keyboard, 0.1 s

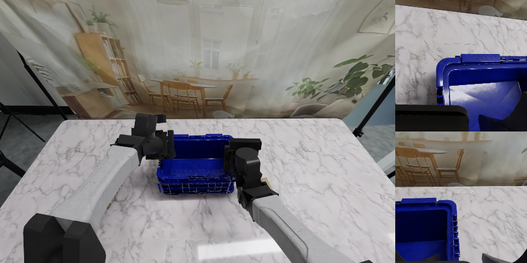R 152 575 383, 8 38 92, 100 -5 -7, 61. L -119 578 402, 23 75 62, 97 -22 -10, 60. Camera 715, 0 74 68, 100 0 0

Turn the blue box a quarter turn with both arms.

R> x2 L> r1
